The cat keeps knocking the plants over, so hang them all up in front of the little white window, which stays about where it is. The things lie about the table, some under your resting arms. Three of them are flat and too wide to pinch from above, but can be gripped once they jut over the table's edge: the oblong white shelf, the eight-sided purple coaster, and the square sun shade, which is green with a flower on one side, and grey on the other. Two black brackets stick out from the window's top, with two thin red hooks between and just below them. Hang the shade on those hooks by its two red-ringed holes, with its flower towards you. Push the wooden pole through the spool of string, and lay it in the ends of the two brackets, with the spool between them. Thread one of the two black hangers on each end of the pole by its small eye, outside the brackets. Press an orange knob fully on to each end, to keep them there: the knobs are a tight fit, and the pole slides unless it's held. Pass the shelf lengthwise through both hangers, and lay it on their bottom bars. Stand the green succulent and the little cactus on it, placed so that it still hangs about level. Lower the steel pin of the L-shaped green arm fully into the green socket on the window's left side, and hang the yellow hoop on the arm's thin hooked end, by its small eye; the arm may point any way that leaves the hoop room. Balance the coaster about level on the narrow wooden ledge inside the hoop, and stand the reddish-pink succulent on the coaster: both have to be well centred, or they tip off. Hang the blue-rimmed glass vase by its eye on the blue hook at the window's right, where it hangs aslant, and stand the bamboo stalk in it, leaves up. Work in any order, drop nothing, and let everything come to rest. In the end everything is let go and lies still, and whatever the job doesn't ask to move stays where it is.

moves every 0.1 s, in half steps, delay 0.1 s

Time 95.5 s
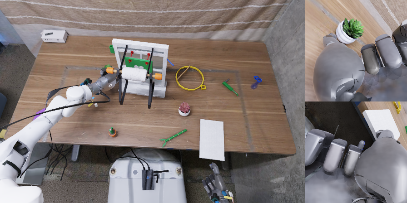C563 R565734285474502597499400502034e573637163 L433721403474536590596499528077e382654273

R474496543
R488498537
R494498536
R501500522502498500489
R503500512502498500489
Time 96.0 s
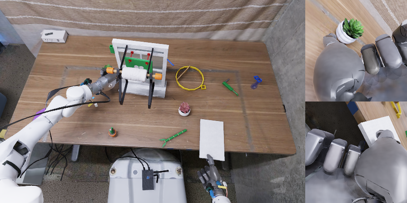C563 R562733293473500596500400500027e573643166 L433721403474536590596499528077e382654273

R506504504500500500486
R508502504500502498491
R506502502500500498485
R504502500500500500489
hold
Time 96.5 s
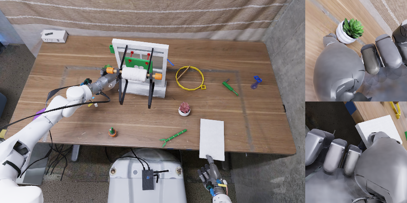C563 R563734294473501596499400500007e574644166 L433721403474536590596499528077e382654273

hold
hold
R504480496
R502458492
R500446490
R500448490
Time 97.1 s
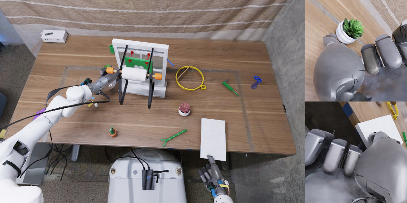C563 R563728293474500596500400500006e574641165 L433721403474536590596499528077e382654273

R502470492
R500488496
hold
hold
hold
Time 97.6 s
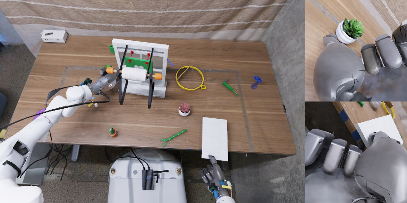C563 R563724292473501596500400500006e578635165 L433721403474536590596499528077e382654273

hold
R497478512506480504496
R491458522514458509496
R500444534518442509496
R504444536519436511496
R508444542517434515496
R510450544515436517496
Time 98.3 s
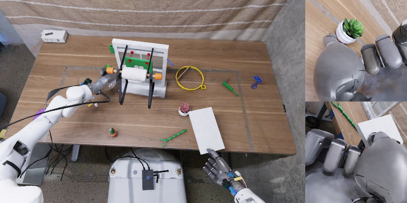C563 R557711298432480571518402490006e594630180 L433721403474536590596499528077e382654273

R510456550515438517496
R506464550513438517496
R506476546511448516496
R506486542507456512496
R503496532504464508496
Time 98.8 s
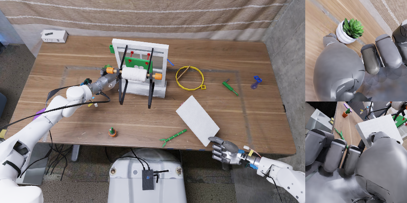C563 R556701307412461527539408494006e608632213 L433721403474536590596499528077e382654273

R503496532504468506496e498540584
R501498530504472504496e489560563
R496486544504476508496
R494482550506472506496
R494486552506470502496
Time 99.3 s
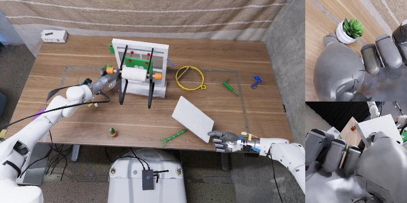C563 R556702311409458501542409504006e607639234 L433721403474536590596499528077e382654273

R492486552506476500496
R492484548506482498496
R494494536504484492496
R495500530502484490496
R492498538501482484496
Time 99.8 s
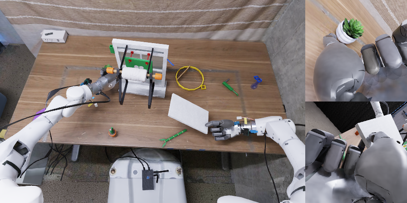C563 R554700321409461484538408508006e605639253 L433721403474536590596499528077e382654273

R488498547501482478496
R474488581506488462496
R461482606512492447496
R459468600516498451496
R458464584518502463496e501458526
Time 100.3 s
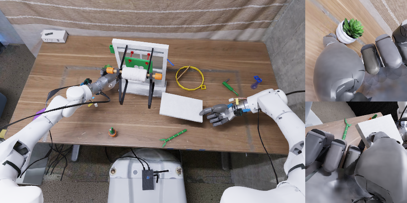C563 R548701339403497475502400507006e603632266 L433721403474536590596499528077e382654273

R478478543511502479496e503472512
R493488512504500494496
hold
hold
hold
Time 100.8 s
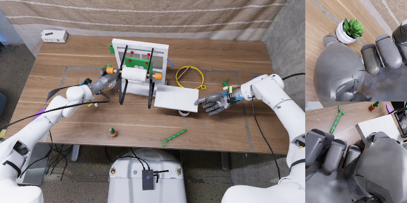C563 R545698344403506476493400502006e603628269 L433721403474536590596499528077e382654273

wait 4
R492500502
R482502505
R472500505
R468498505
R472496505
R474496503
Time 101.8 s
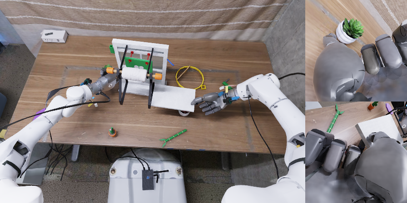C563 R540699345403506477493400502006e602628270 L433721403474536590596499528077e382654273

R480498503
R486498503
R488498503
R484498503
R482498503
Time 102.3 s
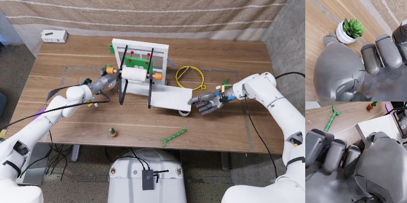C563 R536699346403507477493400502006e601629271 L433721403474536590596499528077e382654273

R482498503
R490496502
R494496502
R498498502
R498498502
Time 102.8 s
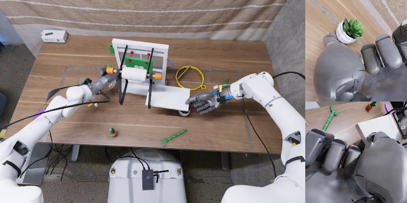C563 R534699346403506476493400502006e601630272 L433721403474536590596499528077e382654273

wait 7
R480500503
R462500504
R446498504498498500496
R444500505
R440498509
R446496506
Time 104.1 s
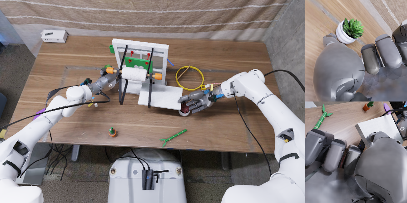C563 R523699348403507476493400503006e598632275 L433721403474536590596499528077e382654273

R462498502
R470500501
R472502503
R472500503e495492512
R478500501e496488510
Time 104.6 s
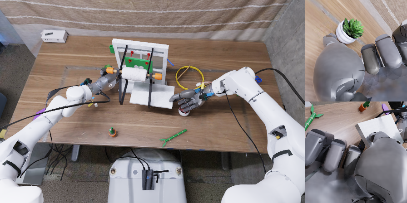C563 R514699349403506476494400503006e595633278 L433721403474536590596499528077e382654273

R488502501
R488502501
R484500501
R484500501
R486500501
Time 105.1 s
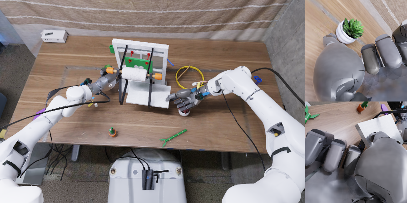C563 R511699350403506476493400503006e594632280 L433721403474536590596499528077e382654273

R490498500
R496500500e502488504
Re502488504
R504502500
R504502500
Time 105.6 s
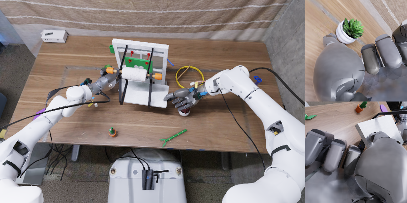C563 R509698350403506476493400503006e594632281 L433721403474536590596499528077e382654273

hold
hold
hold
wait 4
R492502498
R482502501
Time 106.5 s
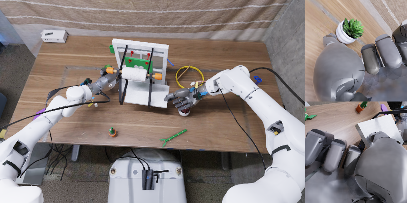C563 R510699350403507476493400503006e594632281 L433721403474536590596499528077e382654273

R474502501
R472500501
R474500503
R474500505
R474500505e493494512
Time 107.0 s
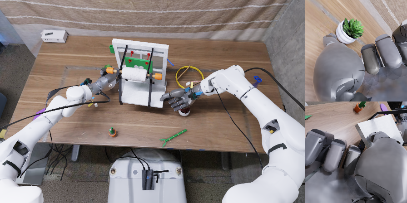C563 R504699350403507476493400503006e592633283 L433721403474536590596499528077e382654273

R476502503e492492510
R484504503
R486508503
R488508503
R488508501
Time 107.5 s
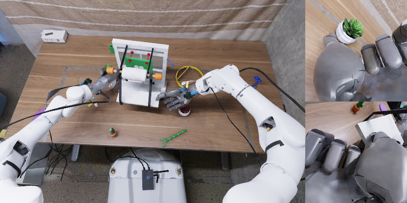C563 R500700351403507476493400503006e590632285 L433721403474536590596499528077e382654273

R492512500
R496514500
R498512500
R498506498
R500504498e502492502
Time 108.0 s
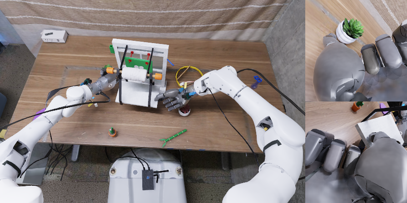C563 R498702351403506476493400503006e589633285 L433721403474536590596499528077e382654273

R500504498e502492502
R502504500
R502504500
R502504500
R502504500
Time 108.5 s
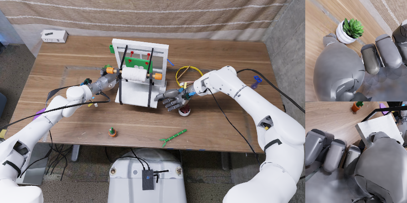C563 R498702351403506476493400502006e589632285 L433721403474536590596499528077e382654273

R502504500
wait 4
R502502496500500500514
R502502496500500500510
R502502494500500500519
R500494496500500500513
R498492498500500500507
R496490500
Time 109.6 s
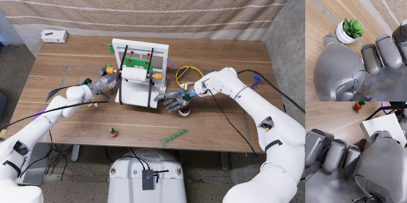C563 R500704350403508476491400503024e590632285 L433721403474536590596499528077e382654273

R494488502
R494488502
R494488502
R494488502
R494488502
R496490502
R498494502
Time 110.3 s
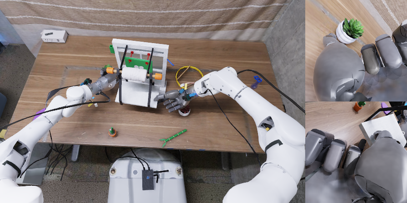C563 R499703350403507476492400503024e590632285 L433721403474536590596499528077e382655273

hold
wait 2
L495506518518500505500
L490514537535500510500
L487532531530498509500
L487536525524498507500
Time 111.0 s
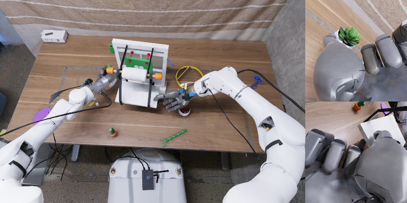C563 R499702350403507476492400503024e590632285 L432721409473517595596499527077e387658274

L485522529514498503500
L483518531504498502500
L489506521502498502484
L498506504502498502484
L502508496500500500460
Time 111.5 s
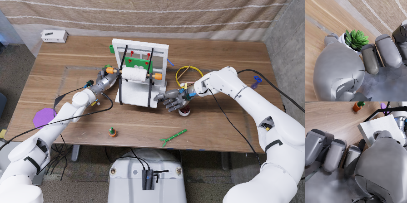C563 R499702351403507476492400503024e590632285 L430724414472509596596499528063e395662278

L502508496500502500460
L500506498498500500460
L500506498498500500460
L500506496498500500460
L498486496
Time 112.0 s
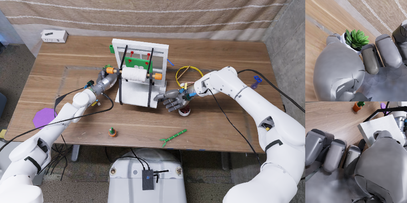C563 R499702351403507476492400503024e590632285 L431724414472510596596498528059e394661277

L498464496
L500448500
L504442502
L502464502
L502482502
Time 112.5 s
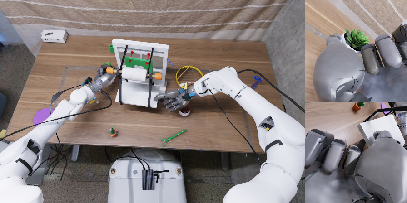C563 R499702351403507476492400503024e590632285 L431715413472510596596499528059e387658275

L500496502
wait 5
R524500497 L490490462500504504490
R548500492 L483482427500506506490
R576504494502500496500 L481480391496510506490
R588506494502496494500 L490478374494512506490
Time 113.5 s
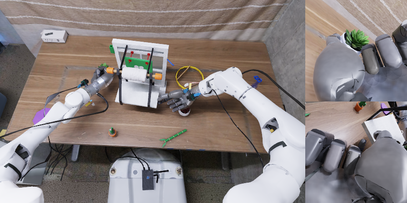C563 R507702350403507476492400502024e592630284 L427712402475510596597502525059e378653267

R601510523509488480500 L496474368496510504490
R610516551517480467500 L502474366496508502490
R611510565522478461500 L512474363494506498490
R613512559522478459500 L520472365492506496490
R617516553522480457500 L527476383492504496490
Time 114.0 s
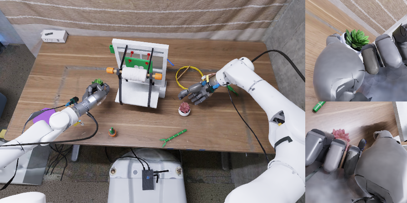C563 R536706360415538464466407484024e592623286 L426704371479514597598503520059e363638250

R616518551522480455500 L525480399494504496490
R616520549524480455505 L528482411496502494490
R616520547524480455505 L528484417494500494490
R618524547524482453500 L532482418494500494490
R620526546526484453500 L534478416496500494490e499486436
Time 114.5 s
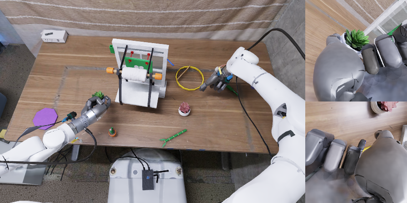C563 R566712373445576464437435458028e592618288 L431700353480518596598500520059e359627239

R616528545526486453500 L550472402496500490490e499484434
R616530543526486453500 L561466391493500488490e498500418
R610534545526488453500e502528492 L579462390495500488490e501512426
R610538545526492451500e494540496 L590460402498500490490
R588538536520496461500 L595468438500502492490
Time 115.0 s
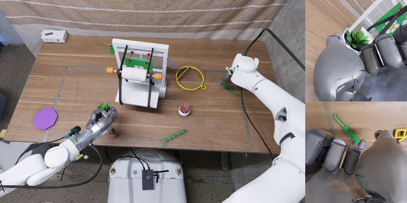C563 R597718387488598483424480439028e592620286 L445692333480521596598494521059e360631228

R568532531517498469500 L596474464504506498490e514568503
R537520514507500482500 L604478497508512504490e534626490
R512514499500502494500 L611476523510512504490
R500506498 L596476544512514507490
L582482544512514507490
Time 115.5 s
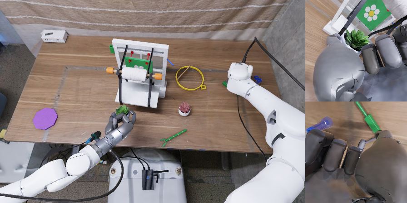C563 R606721391501599490422494437028e590625287 L468688333488514598599498513059e365649229

L543490528508508506490
L518498509
L504500500
hold
hold
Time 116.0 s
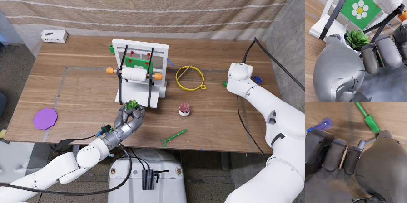C563 R605722391501599489422494438028e590625287 L473687337491510599600500509059e371658235

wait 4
L505504516
L508506534
L506504550
L506502554
L507502556
L507502558
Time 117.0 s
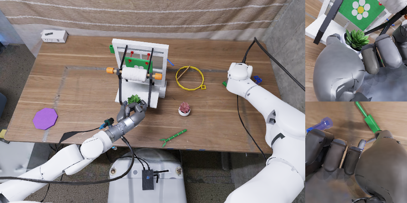C563 R605722391501599490422494438028e590625287 L475688347491510599600500509059e374662240

L504500554
L504498548e514506537
L504500538e510502534
L503498524
L503500518
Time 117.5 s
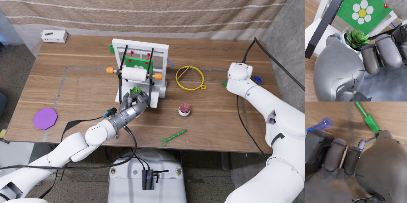C563 R605722391501599490422494438028e590625287 L477689356491510599600500509059e378664247

L503502518
L501504520
L501500518
L501504512
L500506510
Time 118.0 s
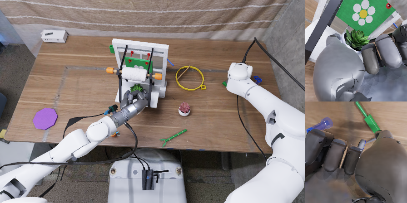C563 R605722391501599489422494438028e590625287 L477689360491510599600500509059e379665249

L500510506
L500512504
L500512500
L498512500
L498512498
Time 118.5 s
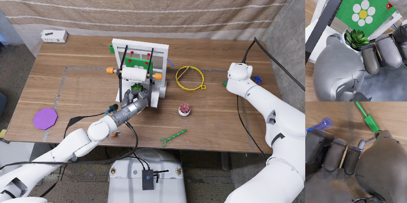C563 R605722391501599489422494438028e590625287 L478690360491509599600499509059e380665249

L498512498
L498512498
L498512498
L498512498
L498510498
L498510498
L498510498
L498510498
L498510498
L498510498
L498508500
L498506500
L498504500
L498504500
L498502500498500502508
L498500500
L500500500500500502516
L500498500500500500516
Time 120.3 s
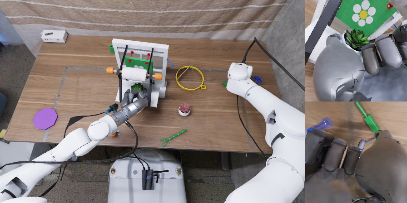C563 R605722391501599489422494438028e590625287 L477690361491509599600500509062e380665250

L500496500500500500508
L502486504
L502484504
L502482504
L502482504
L502482504
L502482504
L502482504
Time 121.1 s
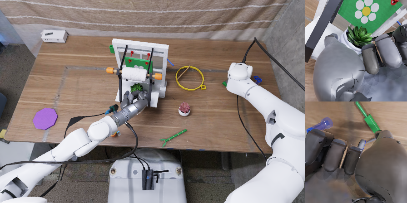C563 R605722391501599489422494438028e590625287 L477692360491511599600501509069e380665249

L502484504
L500490504
L500494502
L500496502
L500496502
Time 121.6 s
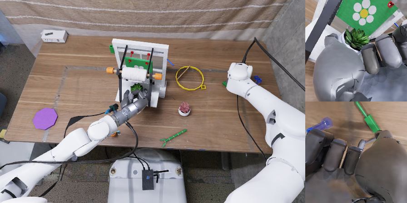C563 R605722391501599489422494438028e589626287 L477690360491510599600500509069e380665250

L500496502
L500496502
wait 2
R502526496
R502554492
R499560488
R500548492
R502528498
R500518500
